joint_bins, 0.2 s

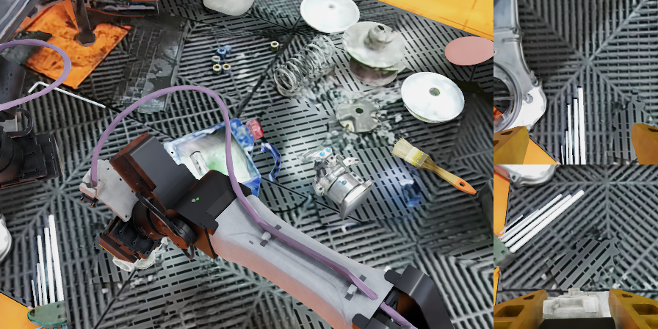R joints 48 121 107 -39 -10 -11, 348 118 152, 27 55 -79, 89 -46 -2, 42. L joints -9 104 99 -64 -10 -22, 419 268 193, 38 11 -92, 26 -97 -1, 73. Camera 5 -12 854, 54 -7 -84, -4 -100 5

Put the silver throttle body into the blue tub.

122 125 140 120 134 134 0 128 128 128 128 128 128 197
